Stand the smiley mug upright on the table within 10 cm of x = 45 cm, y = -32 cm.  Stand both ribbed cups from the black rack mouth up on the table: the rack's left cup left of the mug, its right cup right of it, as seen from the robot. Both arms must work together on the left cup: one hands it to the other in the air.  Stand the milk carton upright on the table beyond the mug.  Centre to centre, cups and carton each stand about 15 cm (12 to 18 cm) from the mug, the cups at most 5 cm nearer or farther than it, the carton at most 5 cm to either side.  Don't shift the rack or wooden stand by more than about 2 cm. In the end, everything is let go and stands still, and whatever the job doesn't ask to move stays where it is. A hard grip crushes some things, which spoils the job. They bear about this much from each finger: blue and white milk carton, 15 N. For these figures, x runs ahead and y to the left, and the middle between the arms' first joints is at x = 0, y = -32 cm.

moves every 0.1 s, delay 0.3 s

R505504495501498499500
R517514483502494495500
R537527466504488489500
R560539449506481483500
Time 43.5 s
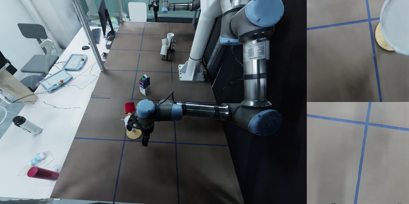C554 R502708736499600501488499599088 L491697323500600496516504599087

R583545437508474478500
R600543432509469475500
R582531447507475480500
R585523452507474480500
R583515459506474481500
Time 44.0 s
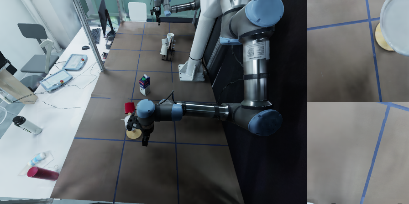C554 R518719723513599508471496596088 L491697323500600496516504599087

R579510464506475482500
R565505472505479485500
R545502482503485490500
R527500490502491494500
R514499495501495497500
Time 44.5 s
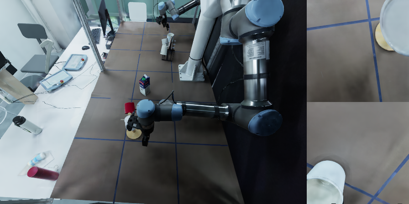C554 R541725711528594519448498585088 L491697323500600496516504599087

R507499498
R503499499
hold
hold
hold
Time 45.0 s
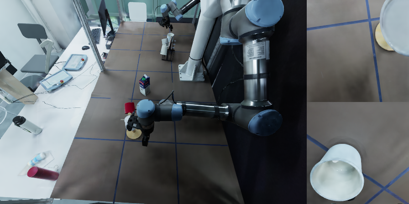C554 R549725707532591525439500579088 L491697323500600496516504599087

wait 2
R501506500500500500460
R502512499500500500460
R503518499500500500460
R504521499
R501523498500501500462
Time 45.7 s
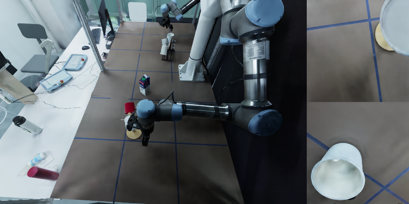C554 R550725707532591525439500579088 L491697323500600496516504599087

R498523497500501500476
R496524495500501500490
R493524494500500500493
R493524494
R492524494
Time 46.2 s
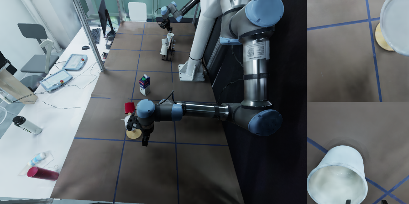C554 R551731706532591525439500579046 L491697323500600496516504599087

R493520495
R494517495
R496512496500500500460
R497509497500500500460
R498506498500500500460
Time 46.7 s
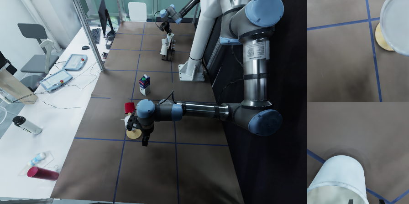C554 R549738705532591525439500579041 L491697323500600496516504599087

R498504499
R498503499499500500469
R499502499499500500483
R499496499499500500490 L503492507500503500500
R499487500500500500490 L507485513500507500500
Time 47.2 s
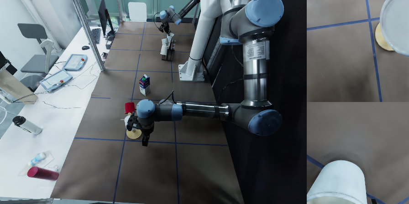C554 R548740704532591525439500579010 L491697323500600496516504599087

R500475500500500500490 L514469527500514500500
R500464500 L520457538500520500500
R498457499 L525446547500524500500
R495453498 L528440552500527500500
R484451495 L530437555500528500500
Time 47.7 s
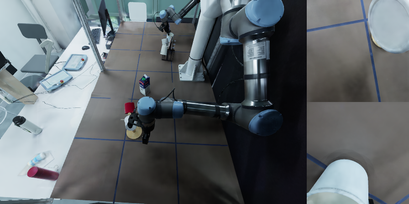C554 R548737704532591525439500579009 L493693328500600496524504597087

R475450492 L531435556500529500500
R466449488 L531435557500530500500
R471461490 L524450543500523500500
R468461489 L523450544500523500500
R465460488 L524449545500523501500
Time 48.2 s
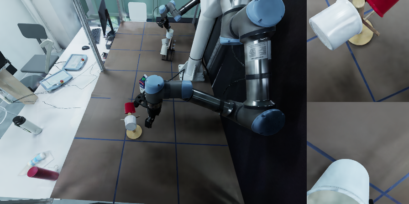C554 R544724703533591525439500579009 L501676342499600497548503588087

R461456487 L526443550500525501500
R457453485 L528439554500527501500
R455451485 L529436556500529500500
R460456487 L526444550500526500500
R466461489 L523452543500522500500
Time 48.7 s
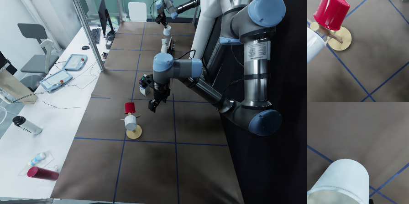C554 R533710699533591525439500579009 L509658358498600497571504571087

R477473492 L516467529500515500500
R485482495 L511479518500509500500
R492490497 L506488510500505500500
R496495499 L503494505
R498497500 L501497502
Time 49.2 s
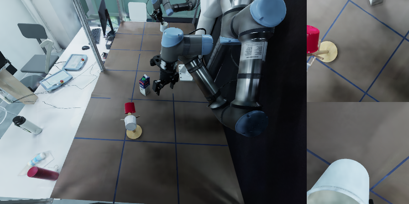C554 R523699696533591525439500579009 L515644371498600498585503553087

R499498500 L500498501
hold
hold
hold
hold
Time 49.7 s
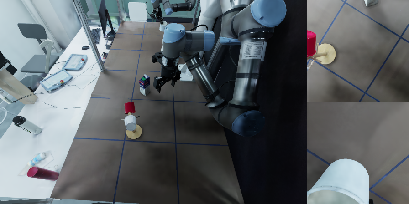C554 R522698696533591525439500579009 L516642372498600498586503551087

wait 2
L494503502500503500500
L477510510498511499500
L452523525497523498500
L425539546495537497500
L403558572495549496500
L420551564496542497500
L416567588497548497500
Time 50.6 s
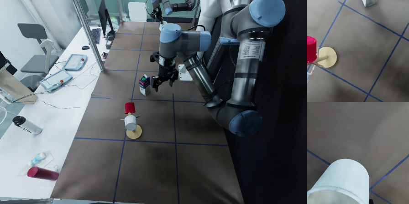C554 R522698695532591525439500579009 L511644374498600497590503543087

L441552569498536498500
L437569596499544497500
L455554576500533498500
L455571604501541497500
L469556582501531498500
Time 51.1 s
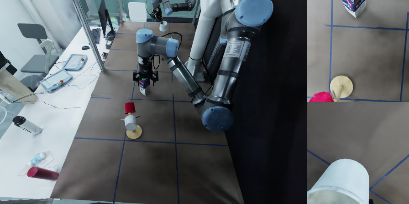C554 R522698695532591525439500579009 L484662397498600493600501495087

L472570605503538497500
L480577618504540497500
L487563596504532498500
L495560595505530498500
L500547575504523499500
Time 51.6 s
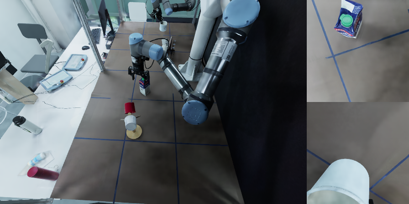C554 R522698695532591525439500579009 L472681425499600495591499458087

L502533553503516499500
L502521534502510499500
L501512518501506499500
L501507509500503500500
L500504504
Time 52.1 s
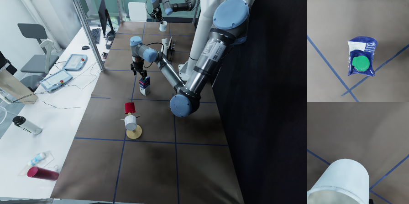C554 R522698695532591525439500579009 L470696449500600500577500436087

L500502502
hold
hold
hold
R496503497500501500492
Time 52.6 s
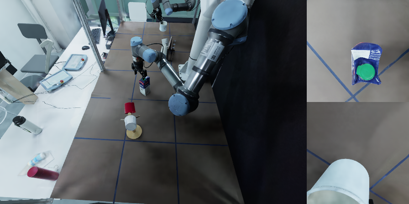C554 R522698695532591525439500579009 L470698451500600500575500434087

R486509487499502501492
R470518472499504502492
R452530451498506503492
R436540428498509504492
R423549402497512504492
R438540417498510503492
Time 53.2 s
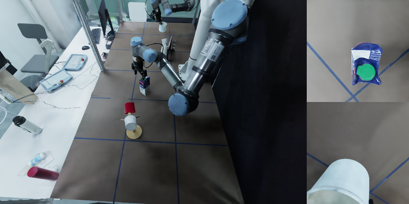C554 R517701692532592524441500580009 L470698451500600500575500434087

R435544397497511503492
R435547375496513502492
R449537395497510501492
R449540370496512501492
R465528401497509500492
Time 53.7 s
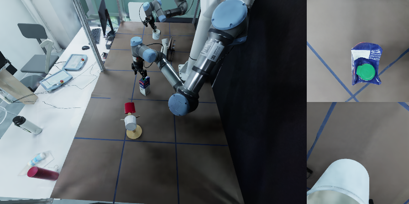C554 R497714665531593518450500587009 L470698451500600500575500434087

R465531374496512499492
R476522403497509499492
R477524373497511498492
R485517401498509499492
R488518373497511497492
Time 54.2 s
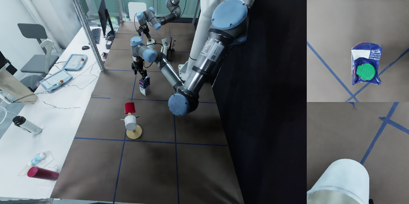C554 R484725630533594511460503592009 L470698451500600500575500434087

R495516352496513496492
R498512377497510497492
R505508365497511496492
R511504365497511495492
R511502394498508496492
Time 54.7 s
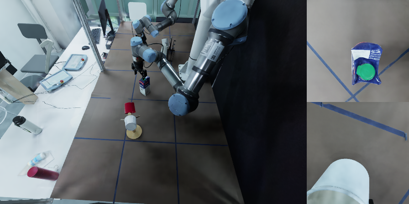C554 R480730598535593505470506595009 L470698451500600500575500434087

R515499396498508495492
R516497409498507496492
R514496426498506496492
R511496448499504498492
R507497468
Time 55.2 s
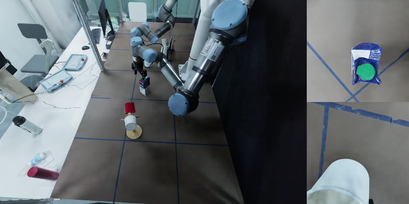C554 R483732560540592498481510598009 L470698451500600500575500434087

R504498482
R502499490
R501499494
R501499497
R501500498
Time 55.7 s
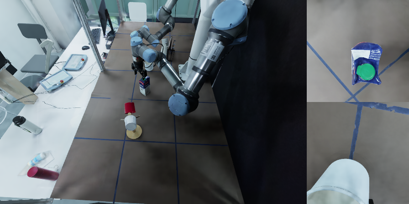C554 R486731548542591496485511598009 L470698451500600500575500434087

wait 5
R500501500 L503506500
R500503500 L505511500
R500505500 L506515500
R500507501 L507518500
R500508501 L506520500
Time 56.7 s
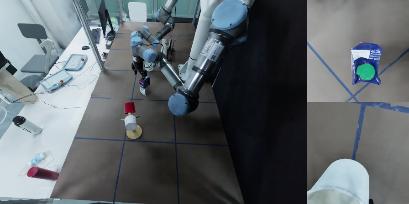C554 R486731546542591496485511598009 L471698451500600500575500434087

R500508502 L505521501
R500509502 L504522501
R500509502 L503523502
R500509502 L503523502
R500509502 L503523502
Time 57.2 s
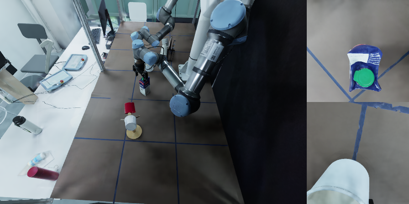C554 R486732546541591496485511598009 L473704452500600500575500434087

R500509502 L502523502
R500509502 L502523502
R500510502 L502523502
R500510502 L502523502
R501510502 L502520502
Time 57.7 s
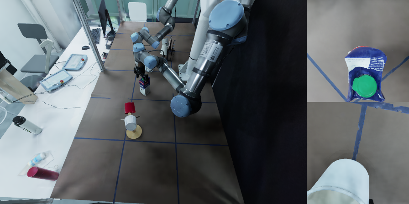C554 R486734546541591496485511598009 L473710452500600500575500434087

R501509502 L502517501
R501510502 L501513501500499500472
R500511503 L501509500500499500472
R500510503500500499528 L500506500500499500472
R500509503500500499528 L500504500
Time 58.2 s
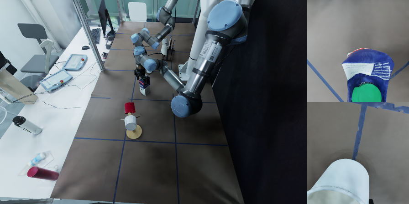C554 R486737546541591496485511598009 L474716453500600500575500434087

R500506502500500499528 L500502500500500499480
R501504502500500499528 L500502499500500499495
R501497502500500500521 L501494499
R501490501501500500507 L501487499
R500476501 L499471502
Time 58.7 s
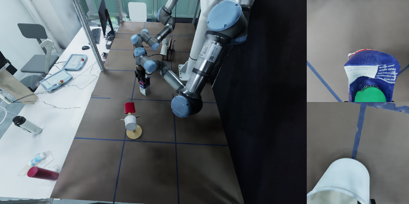C554 R486739546542591496484512598029 L474717453499600500575501434060

R500464502 L498456505
R498457502500501500540 L494449515
R498453501500501500540 L492446523
R498459500500501500540 L491453526
R498466501500500500540 L491461526
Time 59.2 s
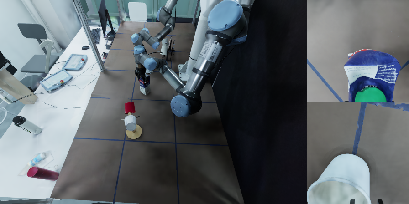C554 R486735546542591496484511598036 L474712453501600500575500434059

R498476501500500500540 L494473519
R498485501500500500529 L496483513
R498491501500500500515 L497490508
R498495500500500500512 L498494504
R498496500500500501507 L499496502
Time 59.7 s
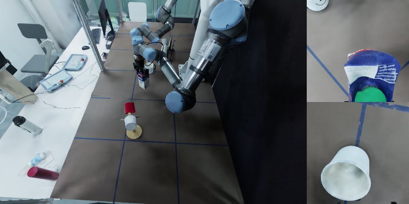C554 R486723546542590496485511598076 L472699460501600500575499434059

R499497500 L499498501
R499498500
hold
hold
hold
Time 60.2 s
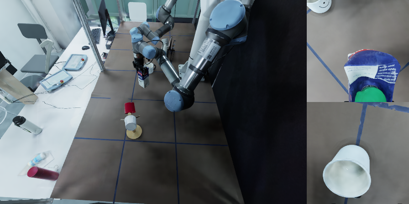C554 R486722546542591496484511598088 L471698461500600500575500434059

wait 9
R501500502
R504500509500497498500
R510501520501494496500
R516500532501490494500
R522498544501486491500
R529496555500483489500
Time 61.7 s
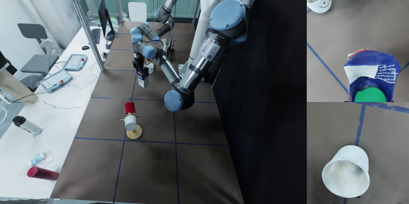C554 R486722547542591497484511598088 L471698461500600500575500434059

R535494563500481486500
R540491568498479484500
R545487571497479482500
R547483572496479481500
R549480569494481480500
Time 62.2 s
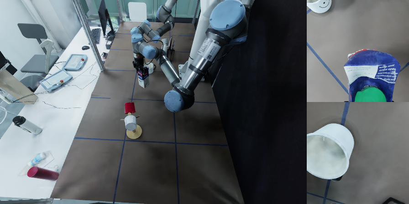C554 R495722563552585506469513594088 L471698461500600500575500434059

R548478565493483480500
R545477558493485481500
R540478550493488483500
R534480540494490486500
R525485529495493490500
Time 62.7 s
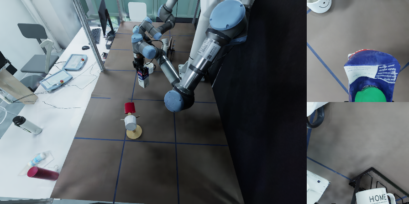C554 R509717584566573514454525585088 L471698461500600500575500434059

R516489519497496494500
R509493511498498497500
R504496505
R502498502
hold
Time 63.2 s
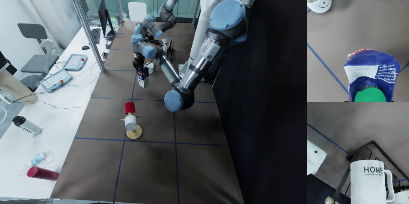C554 R517712594574566516451535580088 L471698461500600500575500434059

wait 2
L497502505
L489506518500497500500
L478513539500493500500
L466519563500488500500
L457523588500483500500
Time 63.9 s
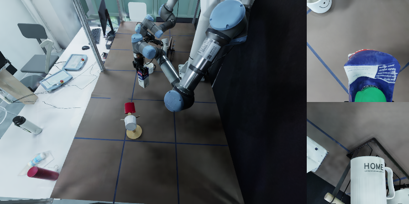C554 R518712594574566516451536579088 L471698462500600500575500434059

L453524609500480500500
L454523624500477500500
L466516599500482500500
L471512603500482500500
L477508603500482500500
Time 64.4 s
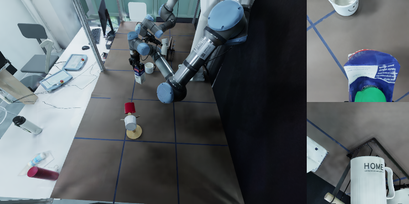C554 R518712594574566516451536579088 L461704482500600500583500445059

L481505604500482500500
L486502597500483500500
L491500577500487500500
L495500552500491500500
L498500530500495500500
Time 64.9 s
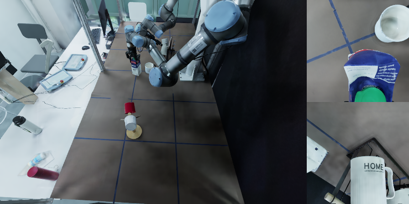C554 R518712594574566516451536579088 L451708517500600500593500464059

L499500516
L500500508
L500500504
L500500502
hold
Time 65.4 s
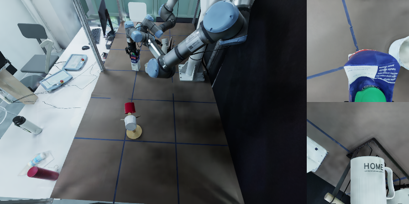C554 R517712594574566516451536579088 L449708529500600500596500471059

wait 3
R503503503 L500502499
R507506506 L500503499
R511509509501500499500 L500505499
R514511511 L500506499
R515513511 L500508499
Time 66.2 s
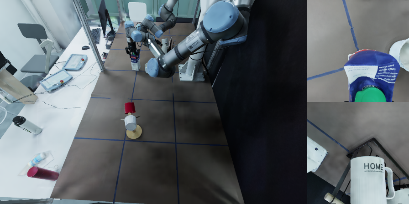C554 R518712595574566516451536579088 L449708530500600500596500471059

R516513511 L500509498
R516514509 L500509498
R517514507 L500509498
R518515506 L500509497
R518515505 L500509497
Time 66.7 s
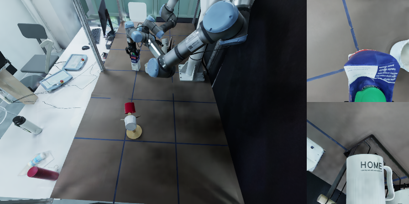C554 R521715598574565516451536580088 L449709530500600500596500471059

R518515504 L500509497
R518515504 L500509497
R518515504 L500509498
R518515504 L500509498
R519515504 L500509498
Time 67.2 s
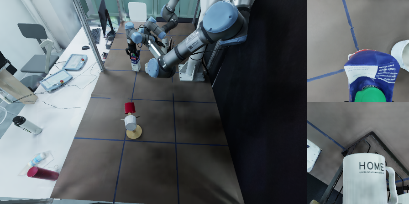C554 R526720599574565517451535580088 L449711530500600500596500471059

R519515504 L500509497
R516513503 L500510497
R514511503 L500510497
R511508502 L500510497
R508506502 L500511498
